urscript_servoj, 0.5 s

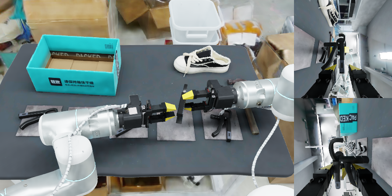R joints 4 83 -16 98 -6 11 78, 698 -170 147, -10 99 -4, -5 -5 -100, 46. L joints 47 81 48 116 38 69 -73, 640 -116 166, 18 -98 -2, 3 -1 100, 32. Camera 141 -4 849, 63 -3 -77, -2 -100 2
servoj([0.0673, 1.4487, -0.2804, 1.7038, -0.0989, 0.1948, 1.3609]) # right
rq_move(117) # right
servoj([0.8281, 1.4211, 0.8324, 2.0324, 0.6715, 1.1977, -1.2790]) # left
rq_move(159) # left

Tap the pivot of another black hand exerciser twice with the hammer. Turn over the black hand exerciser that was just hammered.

servoj([-0.1711, 1.3942, -0.2590, 1.8781, -0.1877, 0.4196, 1.5496]) # right
rq_move(255) # right
servoj([0.9586, 1.4347, 0.7747, 2.0581, 0.6950, 1.1238, -1.2684]) # left
rq_move(158) # left
